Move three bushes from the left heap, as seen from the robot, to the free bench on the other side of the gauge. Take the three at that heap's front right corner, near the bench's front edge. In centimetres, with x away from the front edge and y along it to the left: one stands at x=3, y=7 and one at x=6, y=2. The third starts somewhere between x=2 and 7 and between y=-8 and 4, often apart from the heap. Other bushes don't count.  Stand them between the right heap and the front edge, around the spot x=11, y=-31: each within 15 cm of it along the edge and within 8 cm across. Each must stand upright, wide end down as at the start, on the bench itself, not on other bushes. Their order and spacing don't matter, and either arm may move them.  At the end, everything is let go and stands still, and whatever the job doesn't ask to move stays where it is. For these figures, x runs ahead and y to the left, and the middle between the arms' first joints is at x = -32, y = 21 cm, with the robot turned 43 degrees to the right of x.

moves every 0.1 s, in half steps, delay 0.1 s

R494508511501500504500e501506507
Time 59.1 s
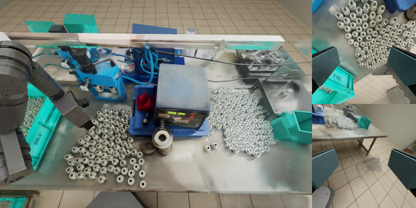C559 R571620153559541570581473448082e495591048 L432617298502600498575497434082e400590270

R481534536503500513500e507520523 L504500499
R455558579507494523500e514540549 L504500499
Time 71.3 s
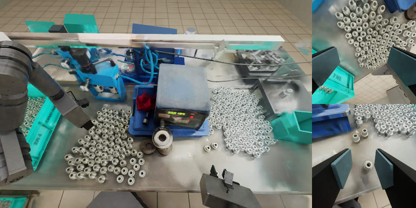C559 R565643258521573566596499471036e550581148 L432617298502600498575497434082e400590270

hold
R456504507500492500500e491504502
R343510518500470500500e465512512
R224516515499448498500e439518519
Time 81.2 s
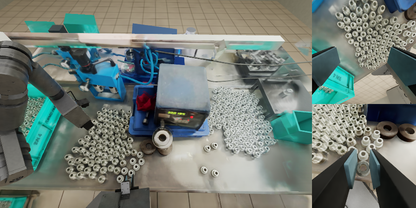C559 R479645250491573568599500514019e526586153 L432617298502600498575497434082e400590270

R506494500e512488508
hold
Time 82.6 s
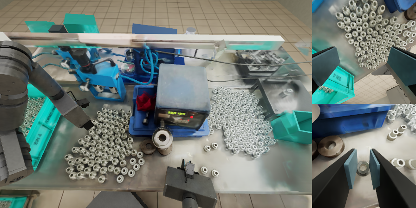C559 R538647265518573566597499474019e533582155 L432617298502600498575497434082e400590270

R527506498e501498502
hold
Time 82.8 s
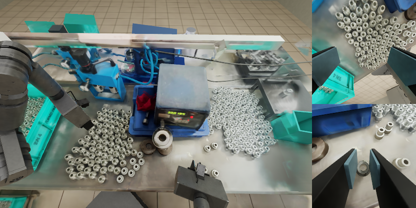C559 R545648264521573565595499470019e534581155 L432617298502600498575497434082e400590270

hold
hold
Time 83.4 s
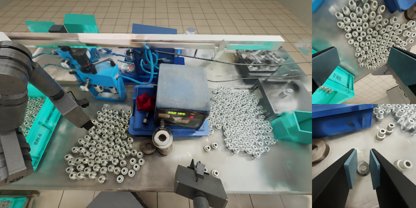C559 R545649265521573565595499470019e533581156 L432617298502600498575497434082e400590270

R499526498
R499520498e493496504
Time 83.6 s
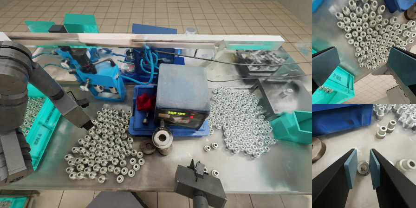C559 R545651265521573565595499470019e530581157 L432617298502600498575497434082e400590270

R499514498e498496504
R502506499502498499519
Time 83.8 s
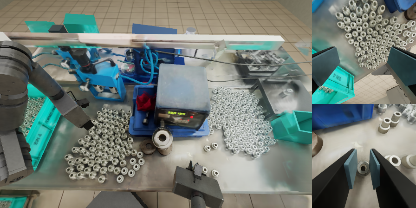C559 R544654265520573565596500470019e529581157 L432617298502600498575497434082e400590270

R503500500500500500519
R502502499500500500513
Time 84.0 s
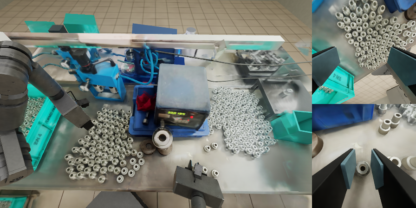C559 R545654265520573565595500470030e529581157 L432617298502600498575497434082e400590270

hold
hold
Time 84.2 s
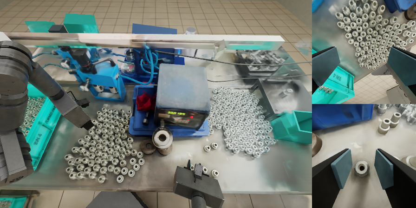C559 R545654265521573565596500470036e529581157 L432617298502600498575497434082e400590270

hold
R500476497
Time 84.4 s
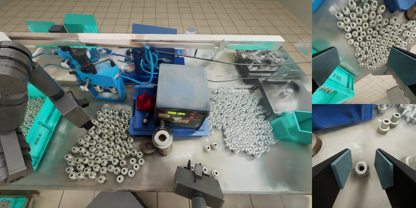C559 R545654265521573566596500470036e530581157 L432617298502600498575497434082e400590270

R502452496
R496430471
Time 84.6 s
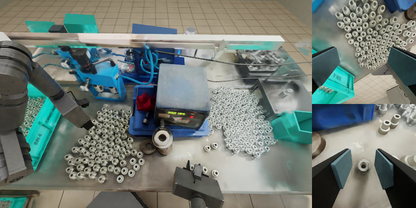C559 R544652264520573565596500471036e534581155 L432617298502600498575497434082e400590270

R493418443
R490414437
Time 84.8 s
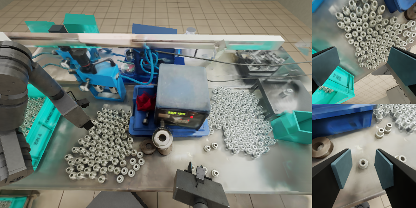C559 R543643260520573565596499471036e542582151 L432617298502600498575497434082e400590270

R493414434e564496460
R495452464e535492483
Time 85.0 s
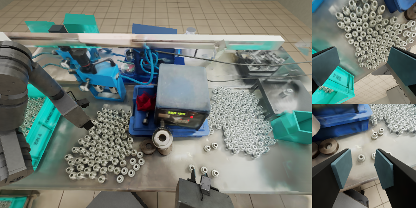C559 R542633252521573565596499471036e550582146 L432617298502600498575497434082e400590270

R502490493
hold
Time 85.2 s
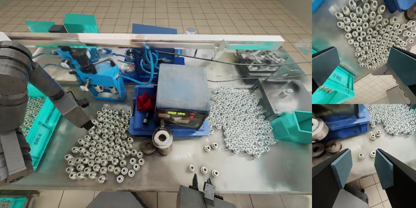C559 R542629250520572566596500471036e553582144 L432617298502600498575497434082e400590270

hold
hold
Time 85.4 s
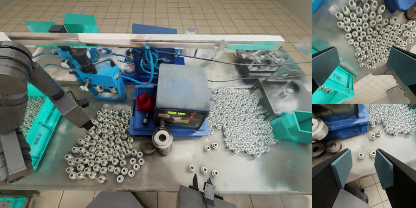C559 R542629250520572566596500471036e553582144 L432617298502600498575497434082e400590270

hold
hold
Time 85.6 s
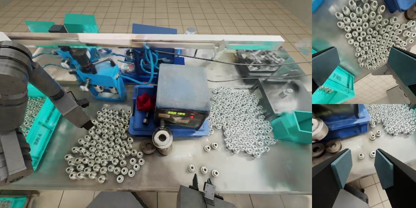C559 R542629250520572566596500471036e553582144 L432617298502600498575497434082e400590270

hold
hold
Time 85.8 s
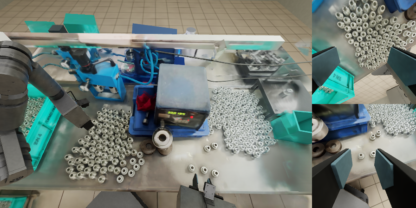C559 R542629250520572566596500471036e553582144 L432617298502600498575497434082e400590270

hold
hold
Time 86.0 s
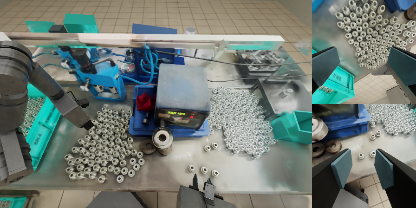C559 R542629250520572566596500471036e553582144 L432617298502600498575497434082e400590270

hold
hold
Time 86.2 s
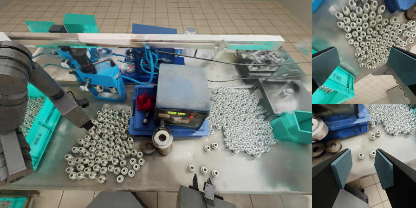C559 R542629250520572566596500471036e553582144 L432617298502600498575497434082e400590270

hold
hold
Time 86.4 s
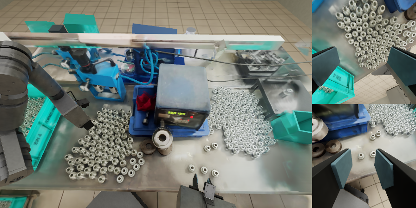C559 R542629250520572566596500471036e553582144 L432617298502600498575497434082e400590270

done
